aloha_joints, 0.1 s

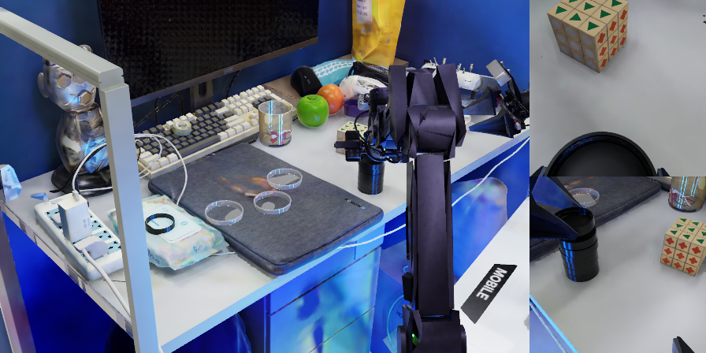R joints -54 70 31 -55 -73 -95, 225 -325 137, 75 58 -32, 60 -80 -2, 72. L joints -54 123 83 6 -1 1, 356 -166 92, 49 -66 -57, -80 -60 0, 53. Camera -198 897 725, 53 -68 -51, -79 -62 0
[-0.948, 2.145, 1.441, 0.111, -0.018, 0.026, 0.60, -0.943, 1.223, 0.536, -0.967, -1.278, -1.666, 0.81]

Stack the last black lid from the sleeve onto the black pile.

[-0.949, 2.163, 1.441, 0.129, -0.014, 0.027, 0.47, -0.943, 1.223, 0.536, -0.967, -1.278, -1.666, 0.82]
